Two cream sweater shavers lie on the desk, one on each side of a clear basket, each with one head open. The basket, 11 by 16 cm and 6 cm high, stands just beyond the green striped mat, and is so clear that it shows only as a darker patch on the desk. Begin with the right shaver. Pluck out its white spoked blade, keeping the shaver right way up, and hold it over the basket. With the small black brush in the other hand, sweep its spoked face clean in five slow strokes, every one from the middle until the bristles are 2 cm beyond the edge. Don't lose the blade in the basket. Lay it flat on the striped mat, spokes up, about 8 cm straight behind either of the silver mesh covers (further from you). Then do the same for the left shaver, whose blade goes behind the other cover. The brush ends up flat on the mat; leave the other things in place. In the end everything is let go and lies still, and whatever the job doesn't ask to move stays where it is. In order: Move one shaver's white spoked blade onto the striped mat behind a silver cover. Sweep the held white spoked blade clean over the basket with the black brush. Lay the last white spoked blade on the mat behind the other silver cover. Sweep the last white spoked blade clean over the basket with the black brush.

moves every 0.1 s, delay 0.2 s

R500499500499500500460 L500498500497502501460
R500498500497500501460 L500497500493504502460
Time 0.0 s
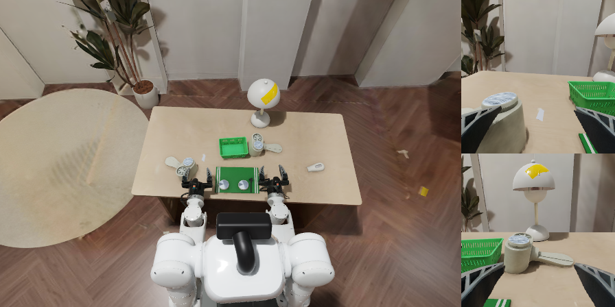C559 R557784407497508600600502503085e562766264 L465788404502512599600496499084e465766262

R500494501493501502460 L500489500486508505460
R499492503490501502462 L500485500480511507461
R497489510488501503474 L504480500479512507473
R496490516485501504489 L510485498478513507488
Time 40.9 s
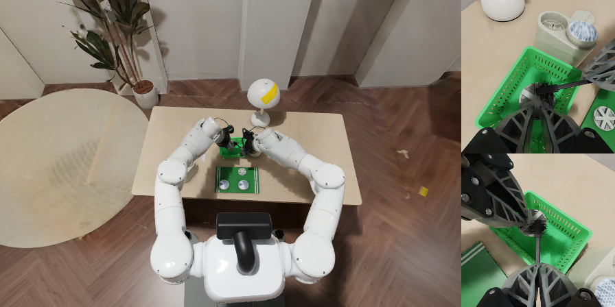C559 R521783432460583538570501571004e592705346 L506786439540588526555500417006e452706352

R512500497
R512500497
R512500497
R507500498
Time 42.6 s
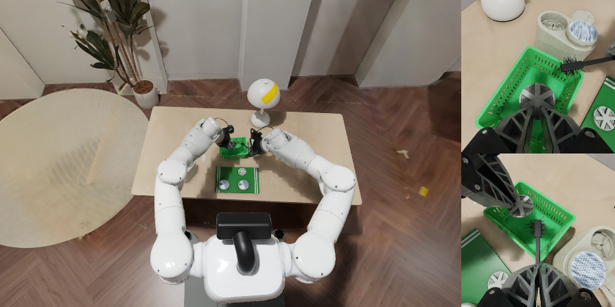C559 R528781430462584538570500571004e597703344 L506786439540588526555500417006e452706352

R476504508
R476509504
R489513503
R498514502
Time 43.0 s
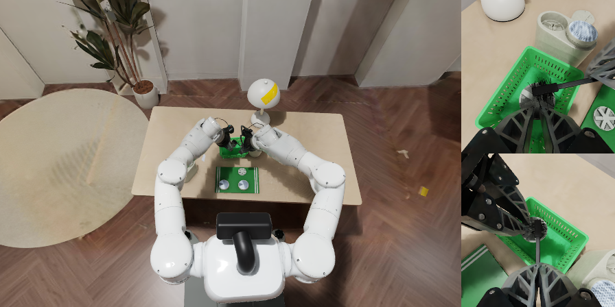C559 R518779432462584538570500572004e590703347 L506786439540588526555500417006e452706352

R499512499
R501507499
R503504500
R506502501
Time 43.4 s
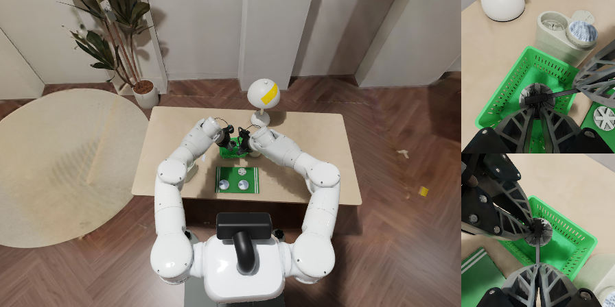C559 R517783433461584538570500571004e587705348 L506786439540588526555500417006e452706352

R509502502499500499497
R513502503e500494500
R514502503
R513502503
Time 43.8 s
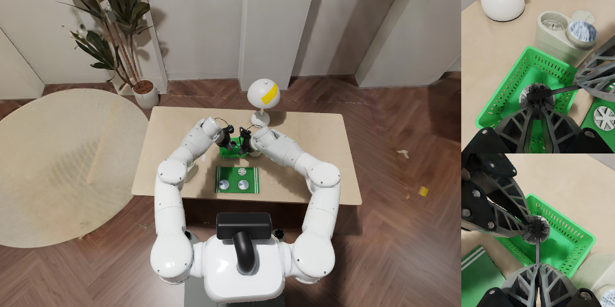C559 R519784433461584537570500572004e588705348 L506786439540588526555500417006e452706352

R513501503
R513501503
R514501504
R514501504
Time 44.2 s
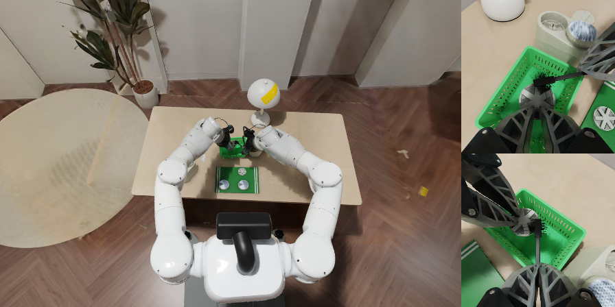C559 R523784434462585537570500572004e589704348 L506786439540588526555500417006e452706352

R514500504
R514500504
R514500504
R509495503
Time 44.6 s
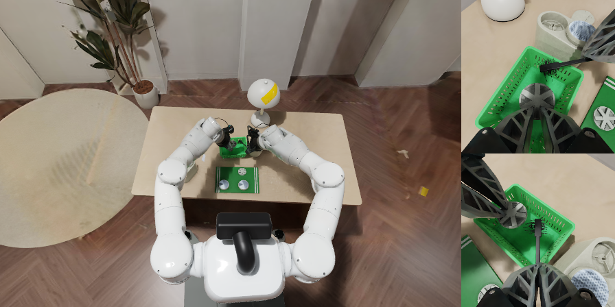C559 R528784435462585537570500572004e591703347 L506786439540588526555500417006e452706352

R504490501
R486487497499500499497
R472486494
R475490495
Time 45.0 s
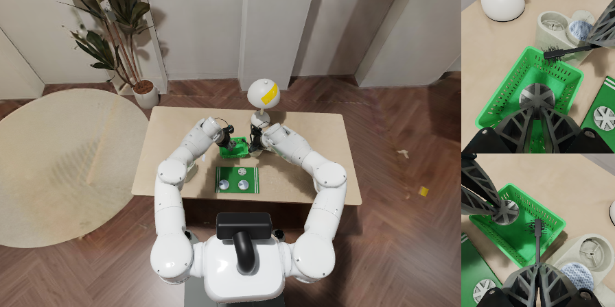C559 R531782436463585537571500571004e591702347 L506786439540588526555500417006e452706352

R478498495
R475504494
R475509492
R486513495
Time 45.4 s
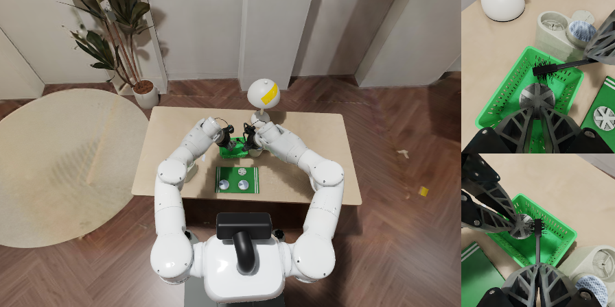C559 R522779434464585537571499571004e589701348 L506786439540588526555500417006e452706352

R496513499
R498511499
R501507501
R503504502499500499497
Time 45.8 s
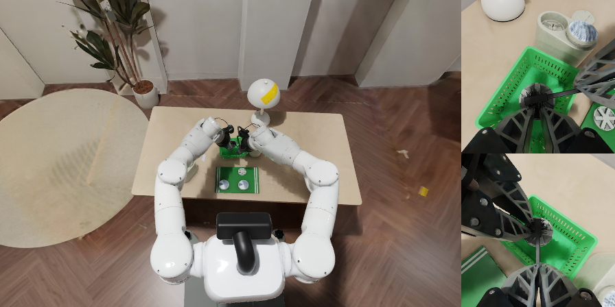C559 R517783433463585537570500571004e586704349 L506786439540588526555500417006e452706352

R505503504
R508503505
R510503507
R510502508499500498497e494495503
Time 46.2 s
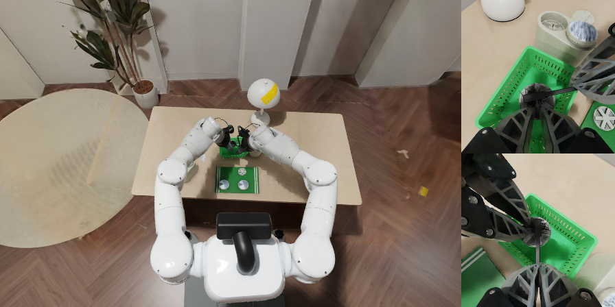C559 R517784434463586536570501571004e585704349 L506786439540588526555500417006e452706352

R509502508e493495503
R510501509
R510501509
R510500509
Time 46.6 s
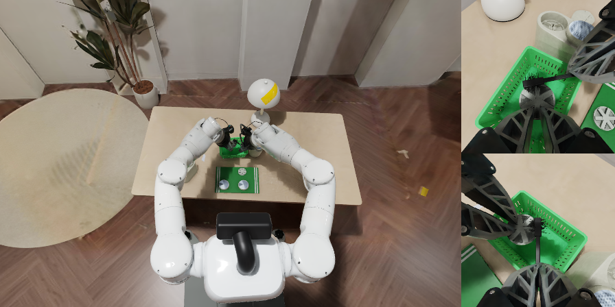C559 R521784437464587535570501571004e583703350 L506786439540588526555500417006e452706352

R509500509
R509500509
R508500509
R508501507
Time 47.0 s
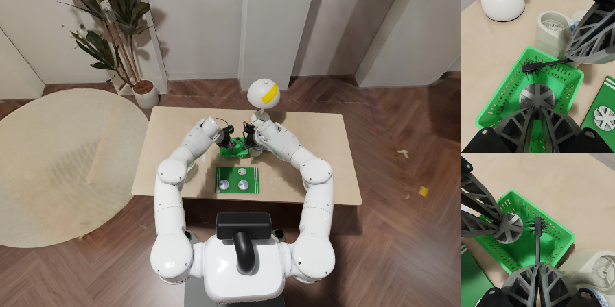C559 R525784440464587535570500571004e581703351 L506786439540588526555500417006e452706352

R507501506
R504497503
R501492500
R499493500
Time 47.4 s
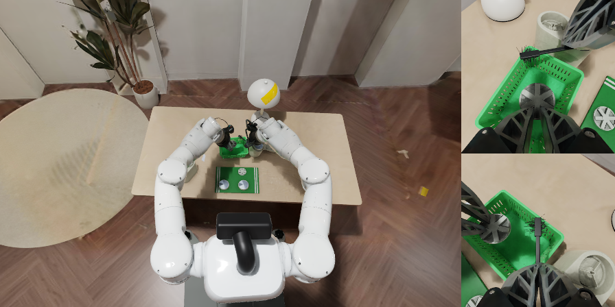C559 R528784443464587535570500571004e580703351 L506786439540588526555500417006e452706352

R500497501
hold
hold
hold
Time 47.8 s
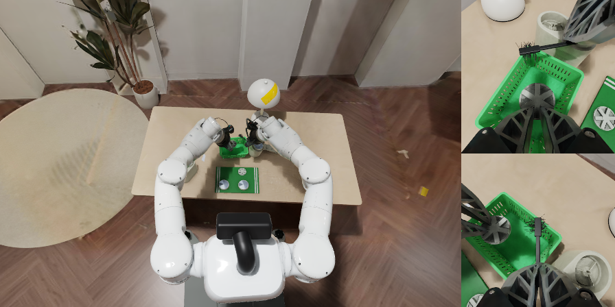C559 R528782443464587535570500571004e581702351 L506786439540588526555500417006e452706352

R500499492500502500497
R502498485500505500497
R502497468500509501497 L498501495500501500495
R500497456501512501497 L496502490500502500495
R488503448500513501497 L490504477500506500495
R478508447499514501497 L487505466500509500495
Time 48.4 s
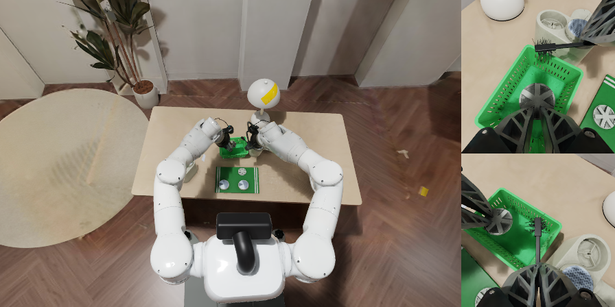C559 R530781435470586540578498562004e590702347 L505786438540588526555500416006e449706351

R471512448500513502497 L482507459499510501495
R472513450500514502497 L483508456499511500495
R472515450499514501497 L483509457500511500495
R471514450500514501497 L483511458500510500495
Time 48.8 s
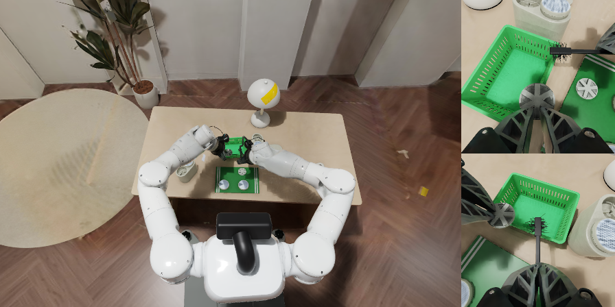C559 R523784416479586547590499543004e598708342 L499788425542588521544500410006e435704347

R473518455500514501497e483530501 L489519470499510500495e482508488
R477522460499514501497e479533501 L493527481499510500495e495514495
R485531474499513501497 L498531490499508500495
R492537487499512500497 L498532495499506501495
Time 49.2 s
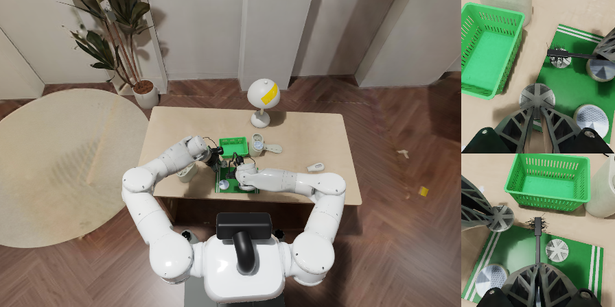C559 R514790399489585552598499521004e594716343 L494794412545588515530501405006e425704342

R500535495499509499497 L499527497499503501495
R500529497499504500497 L498521498
R501520499 L499514499
R502514499 L499511499
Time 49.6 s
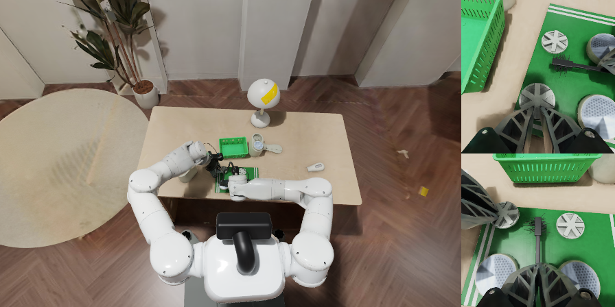C559 R510802394496585552600500507004e586726343 L493804410546588511524500403006e428709342

R501508499 L499507499
R501505499 L499505498
R500503499 L500503499
R500502499 L500503499
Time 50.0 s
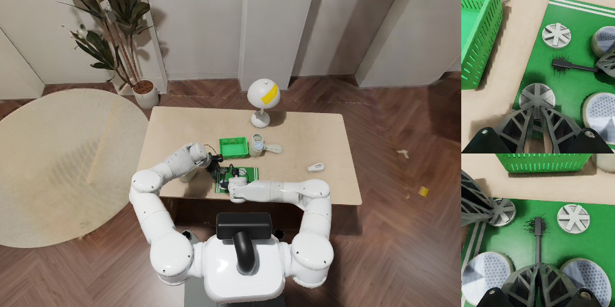C559 R511807394496585552600500506004e586728342 L493807410546588511524500403006e429711343

L500502499
L499502498
L499502498
L500502498
L500502499
L500501499
hold
R500500500500500500514 L499501499500500500514
R500500500500500500511 L499501499500500500509
R500500500500500500507 L500500499500500500505
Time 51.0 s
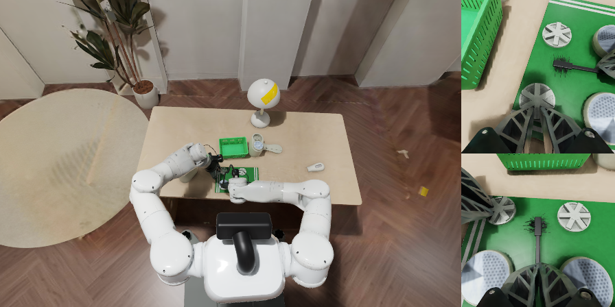C559 R511808394496585552600500507005e586728342 L493808410546588511524500403007e429711343

hold
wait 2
R500496500 L500497500
R500493500 L500493500
R502482499 L498482500
